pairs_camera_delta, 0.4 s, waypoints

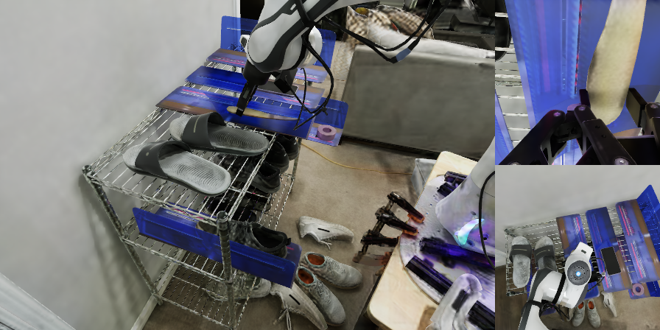R -17 -178 878, -32 61 73, -29 67 -68, 40. Camera 641, 0 -72 -69

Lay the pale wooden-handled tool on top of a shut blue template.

position x=-5 y=-1 z=+4 rotation rx=+0.1 ry=-1.0 rz=+1.0 grip=+15
